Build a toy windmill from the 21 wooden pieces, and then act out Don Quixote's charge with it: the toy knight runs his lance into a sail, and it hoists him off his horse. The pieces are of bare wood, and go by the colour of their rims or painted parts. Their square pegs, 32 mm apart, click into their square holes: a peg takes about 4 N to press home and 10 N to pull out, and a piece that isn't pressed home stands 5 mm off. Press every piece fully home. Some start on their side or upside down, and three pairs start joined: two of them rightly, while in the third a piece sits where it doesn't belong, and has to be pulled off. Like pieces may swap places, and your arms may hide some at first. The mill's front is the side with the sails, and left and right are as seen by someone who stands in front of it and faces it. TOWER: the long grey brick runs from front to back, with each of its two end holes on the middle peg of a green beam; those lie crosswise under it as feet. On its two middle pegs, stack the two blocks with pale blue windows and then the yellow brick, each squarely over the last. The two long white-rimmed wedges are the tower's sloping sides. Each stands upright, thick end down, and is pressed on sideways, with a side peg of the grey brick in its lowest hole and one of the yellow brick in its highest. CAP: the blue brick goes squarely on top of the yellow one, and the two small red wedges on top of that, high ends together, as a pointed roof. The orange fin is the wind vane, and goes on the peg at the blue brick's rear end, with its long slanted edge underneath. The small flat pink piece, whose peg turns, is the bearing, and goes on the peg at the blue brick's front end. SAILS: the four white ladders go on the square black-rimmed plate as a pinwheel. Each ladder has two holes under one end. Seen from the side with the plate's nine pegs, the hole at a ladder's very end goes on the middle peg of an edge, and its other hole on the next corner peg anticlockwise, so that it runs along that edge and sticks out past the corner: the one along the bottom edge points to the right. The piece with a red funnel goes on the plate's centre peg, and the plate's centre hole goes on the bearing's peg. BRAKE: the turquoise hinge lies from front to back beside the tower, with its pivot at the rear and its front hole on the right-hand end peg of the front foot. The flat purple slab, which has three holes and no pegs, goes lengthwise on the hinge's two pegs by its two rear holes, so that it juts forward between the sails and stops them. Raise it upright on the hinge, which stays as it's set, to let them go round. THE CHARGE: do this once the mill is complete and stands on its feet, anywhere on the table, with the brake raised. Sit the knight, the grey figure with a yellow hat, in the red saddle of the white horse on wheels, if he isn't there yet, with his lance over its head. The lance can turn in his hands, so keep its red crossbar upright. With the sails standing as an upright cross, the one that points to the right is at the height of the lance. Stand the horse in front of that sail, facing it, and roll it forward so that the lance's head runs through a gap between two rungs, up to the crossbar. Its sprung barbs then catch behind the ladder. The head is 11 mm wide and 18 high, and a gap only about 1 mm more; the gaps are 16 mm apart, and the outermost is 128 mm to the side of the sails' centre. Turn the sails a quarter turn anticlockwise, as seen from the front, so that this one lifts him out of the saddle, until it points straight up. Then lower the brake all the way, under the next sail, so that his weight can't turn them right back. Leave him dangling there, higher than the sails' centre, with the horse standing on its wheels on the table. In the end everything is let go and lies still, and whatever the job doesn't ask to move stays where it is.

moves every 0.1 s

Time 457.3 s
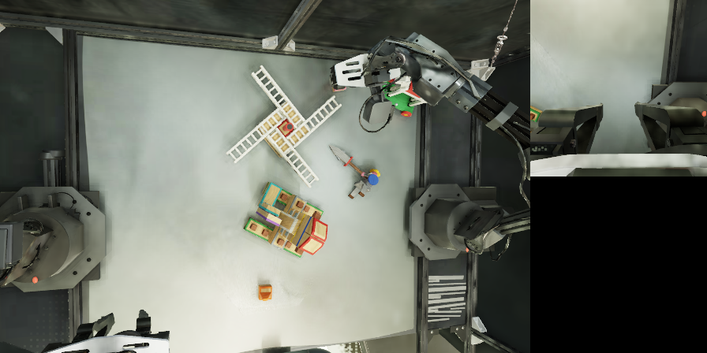C604 R586672306499600503598500521053 L472632193502600494600498501036

R501518497
R502515497
R502512498
R501511498
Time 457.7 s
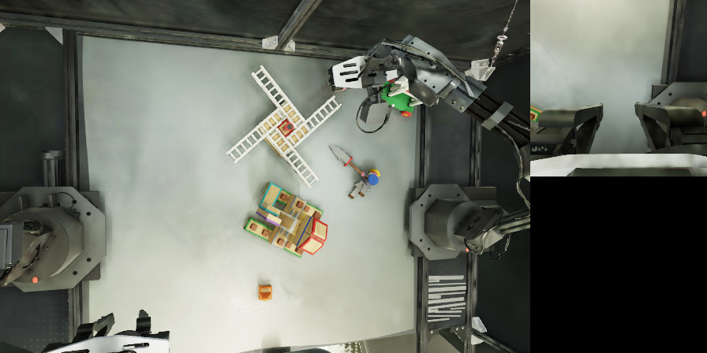C604 R586674306499600503598500521053 L472632193502600494600498501036

R501509498
R501508497
R501508498
R501508497
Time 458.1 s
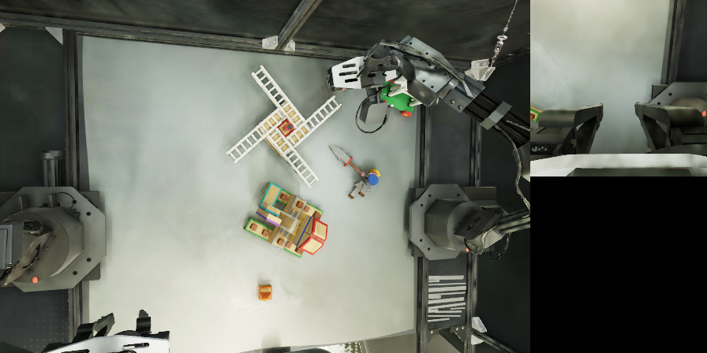C604 R587675305500600502598500521053 L472632193502600494600498501036

R501507498
R501504498
R500502499
hold
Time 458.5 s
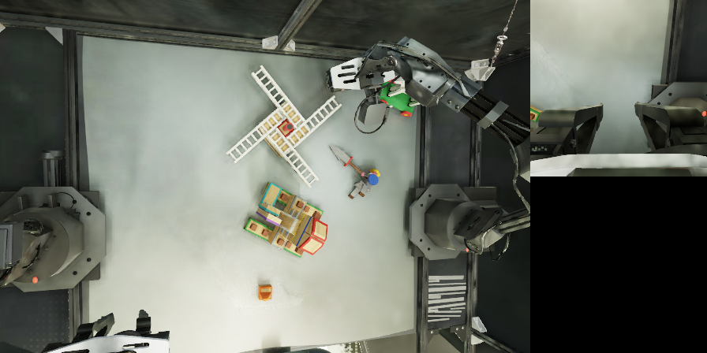C604 R587676305500600502598499521053 L472632193502600494600498501036

hold
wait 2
R500500500500500500460
R500500501500500500460
R500500500500500500461
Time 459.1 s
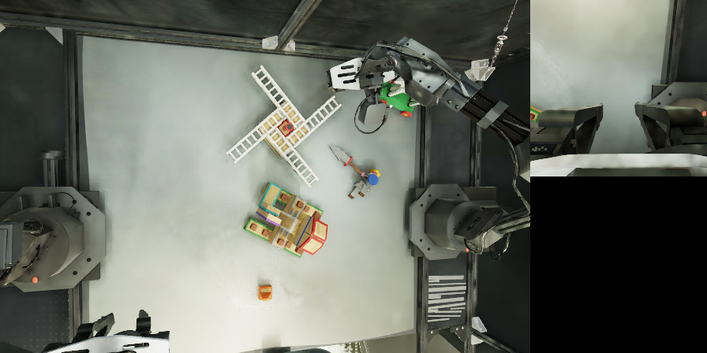C604 R587677305500600502598499521030 L472632193502600494600498501036

R500500500500500500470
R500500501500500500470
R500500500500500500470
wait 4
R500498500 L506497498501495501500
R500497500 L513494494500491501500
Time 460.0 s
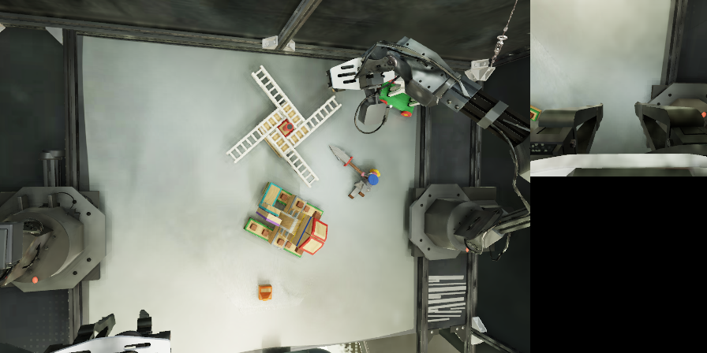C604 R587677305501600502598499521030 L472632192501600494600499504036

R500493500 L530490488500481501518
R500489500 L544488483500472500518
R497475497498502501490 L560493480501462500511
R494463495496504502490 L570499477501458500500
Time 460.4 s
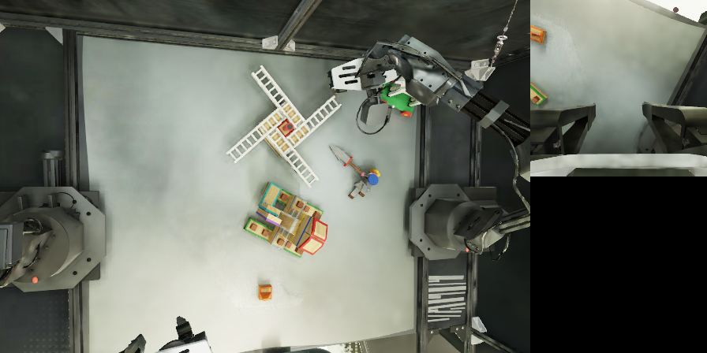C604 R588676304502600499598498521030 L485630187501600496594501534053

R488452480488507505490 L575511479501456500500
R485448466481510506490 L575520481501457500500
R482454446471512508490 L573530486501458499500
R478460433465513509490 L570537488501460498500
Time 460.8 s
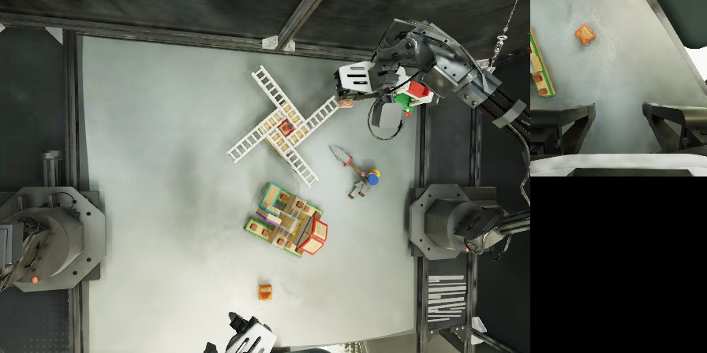C604 R583662289496595470600506507030 L512640179499600499557502582053

R474465425458514510490 L565544492501462498500
R473468422455515510490 L561548495501464498500
R470467421450516510490 L551546498501469498500
R468466423447517509490 L543543500501474497500
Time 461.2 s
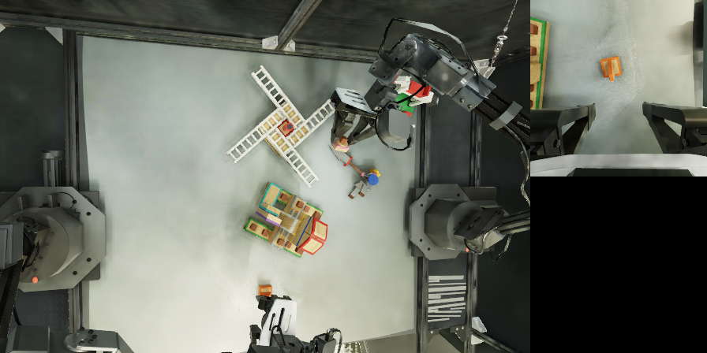C604 R574651262477565427597514482030 L531659177498600500517500598053

R465466430446517509490 L532529501500482497500
R463465437447517508490 L523518501500488497500
R467471448458514506490 L514503502500493497500
R472476458467512505490 L509495501499497497500
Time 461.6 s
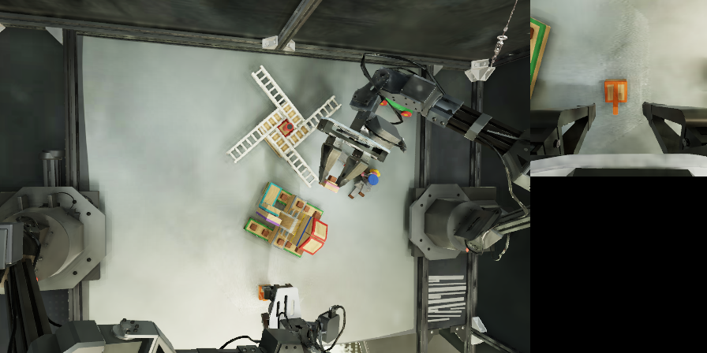C604 R564642243459519411591507460030 L536668177497600501504499600053

R481484471480508503490 L507491502499499497500
R488489480489504501490 L506490501499499496500
R494494487496502500490 L506489502500499497500
R496495491 L505490501500499497500
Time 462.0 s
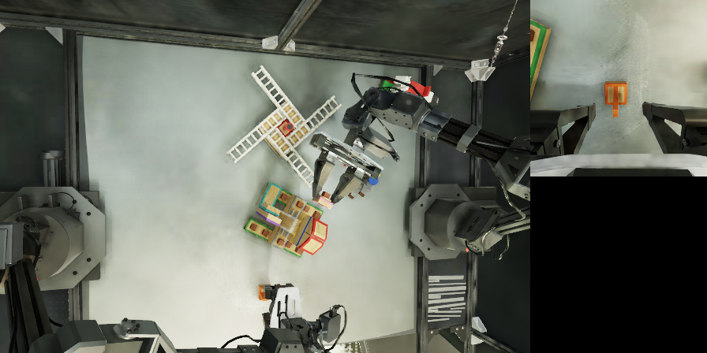C604 R559639235453503412588501453030 L537668177498600501503499600053

R498494494 L504490501
R499493496 L503491501
R499493498 L503492500
R499493498 L503493501
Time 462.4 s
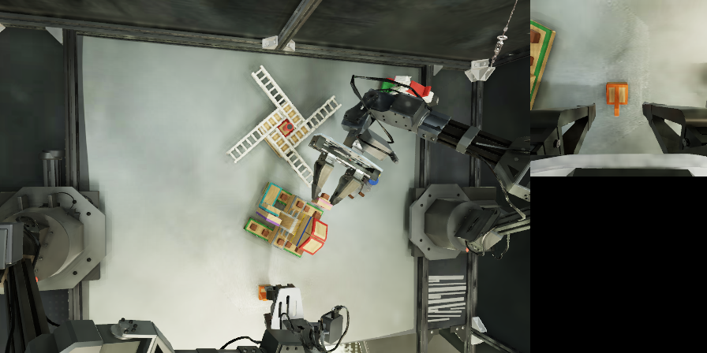C604 R559639235453503412588500453030 L538667177500600501503499600053

R499493498 L501496500
R500494498
R500497499
hold
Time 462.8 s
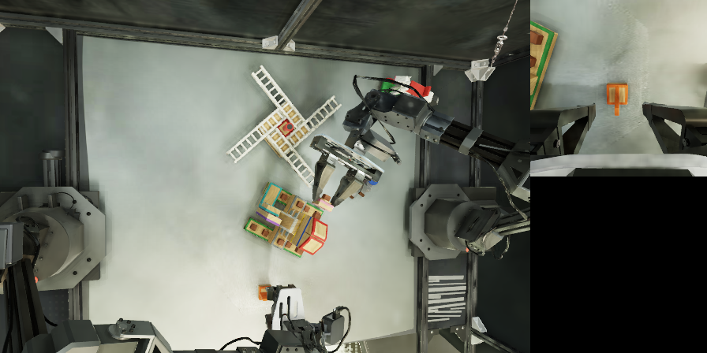C604 R558637234453503412588501453030 L538666177501600501502499600053

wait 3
L499503500
L499506500
L499511500500499501500
L498517500
L496523501500499502500
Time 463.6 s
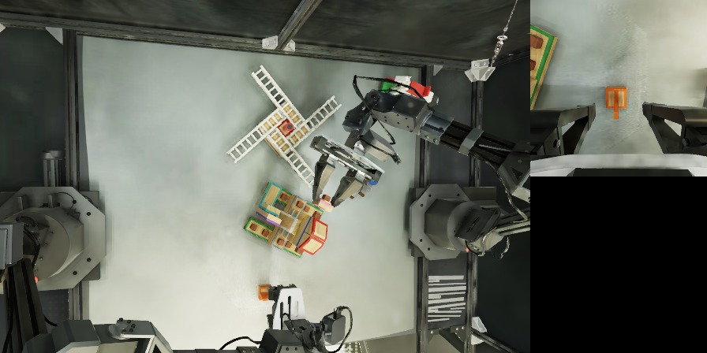C604 R558637234453503412588501453030 L539667177503600500502500600053

L495528501
L495529501
L495528501501499503500
L495525501501499503500
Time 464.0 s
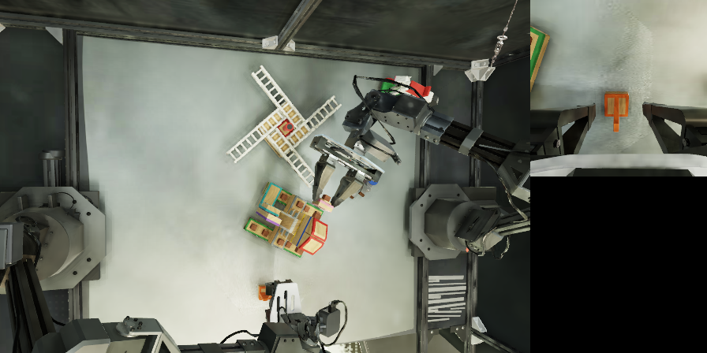C604 R558637234453503412588501453030 L540673177503600500501500600053

L494522501
L494519501
L494517501
L494514501
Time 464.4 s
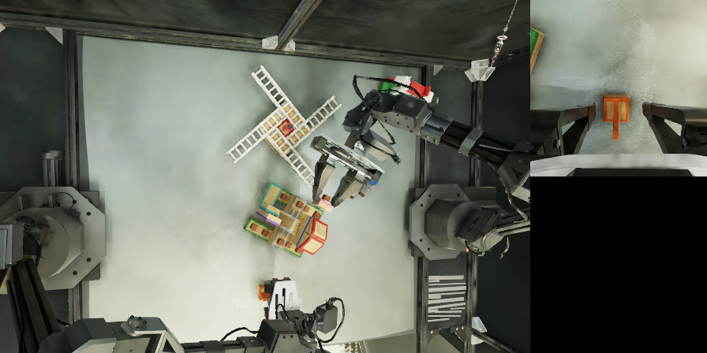C604 R558637234453503412588501453030 L540675177503600500500500600053

L494513501501500503500
L494512501
L494511501
L493512502501500503500
L494511501501500503500
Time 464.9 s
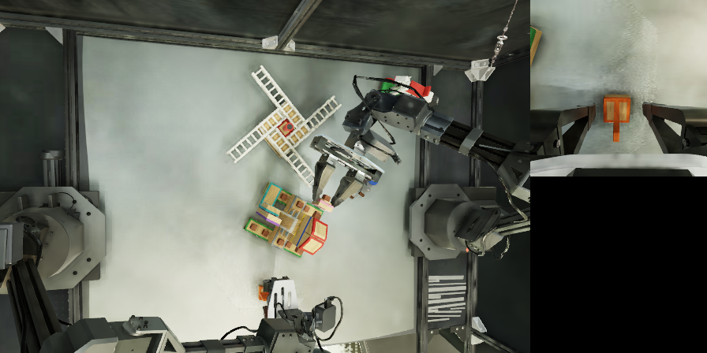C604 R558637234453503412588501453030 L539677177502600500500500600053

L496508501
L497505500
L498502500
L498501500
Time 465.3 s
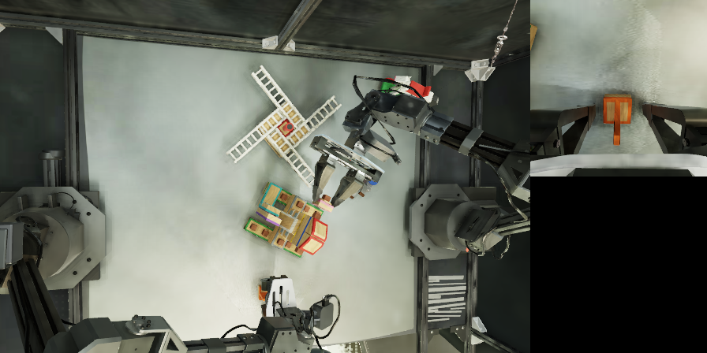C604 R559637234453503412588501453030 L538678178501600500500500600053

hold
hold
L499501500500501500460
L499501500500501500460
L500500501501501500460
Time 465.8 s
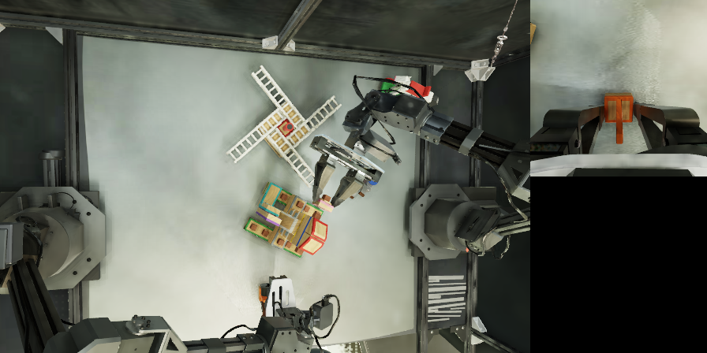C604 R559637234453502412588501453030 L538678177501600500500500600031

L500501500501500500470
L500500501501500500470
L500500501501500500470
hold
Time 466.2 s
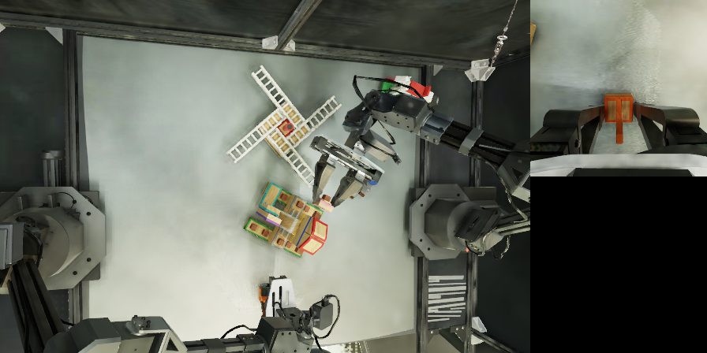C604 R559637234453502412588501453030 L538678177501600500500500600031

hold
L500501502
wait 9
L500500501
L500498501
L500495501
L500492501501501500490
L497489507505508501490
L495486513510514501490
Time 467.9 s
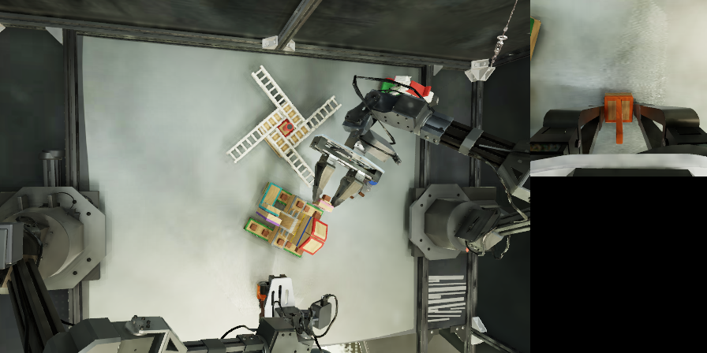C604 R559637234453502412588501453030 L536678180498600505504495600031

L490484522518526504490
L487482528524535506490
L488478533530541510490
L490474536534543512490
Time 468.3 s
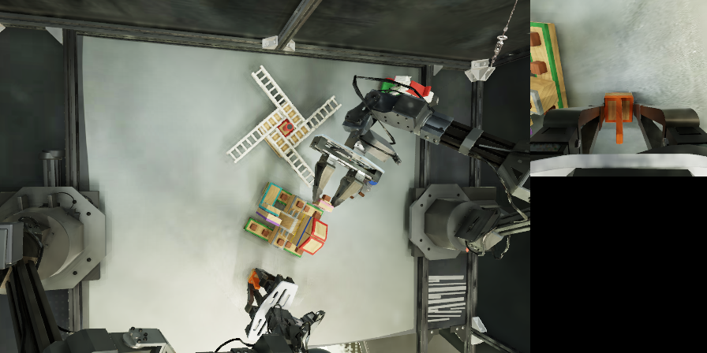C604 R559637234453502412588501453030 L532674192496593536546470583031

L495469533536543514490
L500465531538542515490
L505460524540540516490
L509458520541539517490
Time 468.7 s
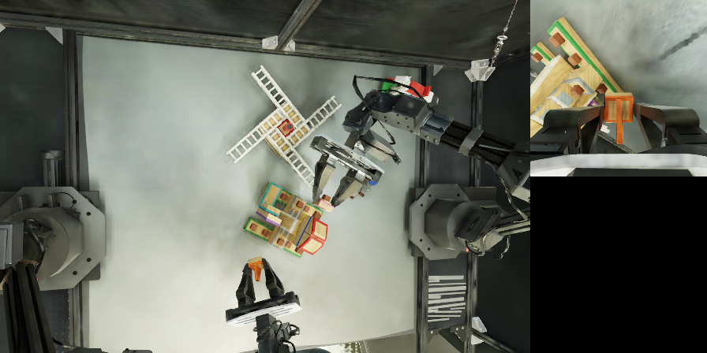C604 R559637234453502412588501453030 L532662203508568573585457530031

L514455512544537518490
L518454506546535518490
L521456501545530516490
L523459498544527514490
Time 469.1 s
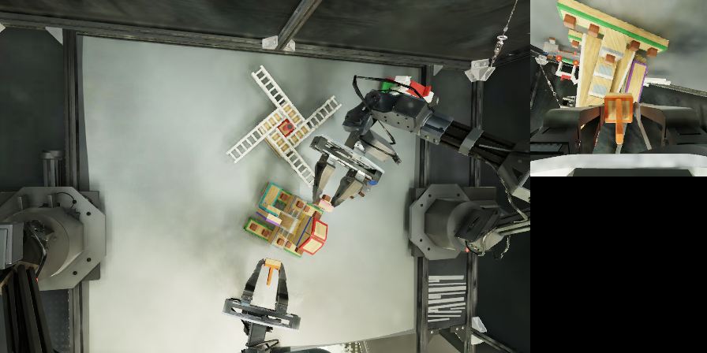C604 R559637234453502412588501453030 L539647206532527591594479473030

L521468499536521510490
L518475501528516507490
L512484504517510504490
L507489508509505502490
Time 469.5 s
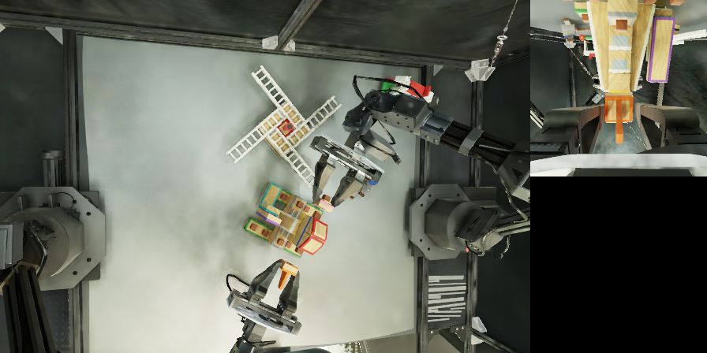C604 R559637234453502412588501453030 L544640206548504588588498453031

L504493509504501500490
L502493508
L501492504
L501493501
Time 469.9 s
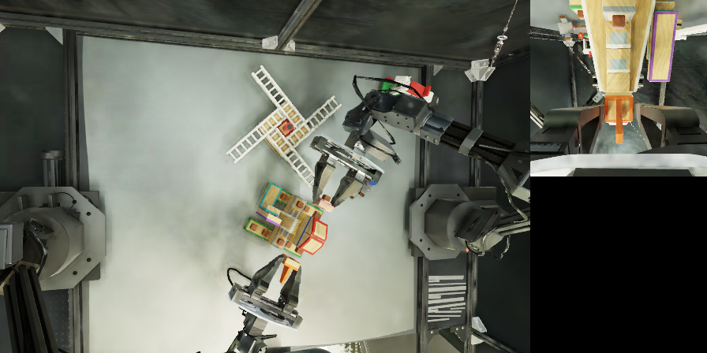C604 R559637234453502412588501453030 L545640208548503588588499452031

L501492501
L500493501
L500494501
L500494501
L500493500
L500495501
L500497501
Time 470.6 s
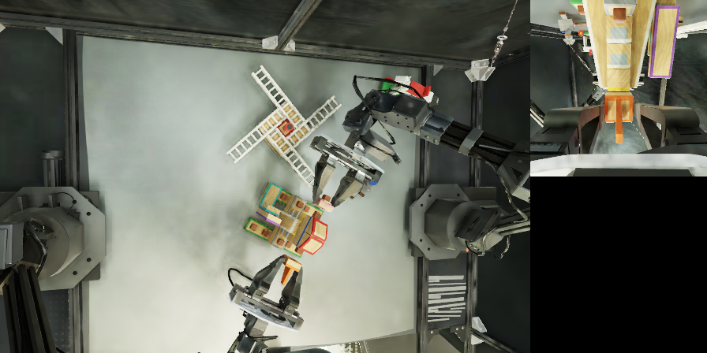C604 R559637234453502412588501453030 L545638208548502588588499452031

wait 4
R499500500 L500500500
R499500498 L501500501
R498500498 L502500503
R497500496 L503499504
R497500494 L503499506
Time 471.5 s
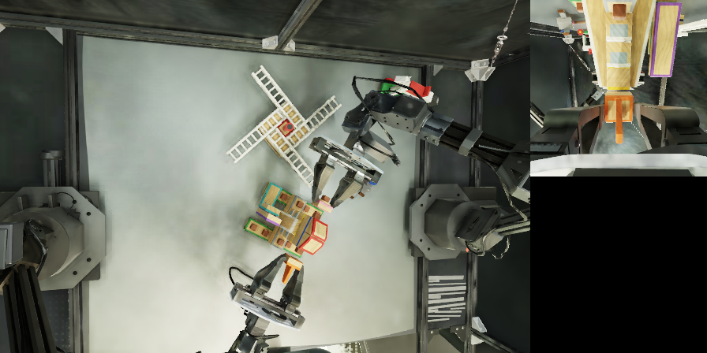C604 R558637234453503412588501453030 L546638209548502588588499452031

R497501494 L503500506
R498500494 L503500504
R498500496 L502500503
R499499498 L501501502
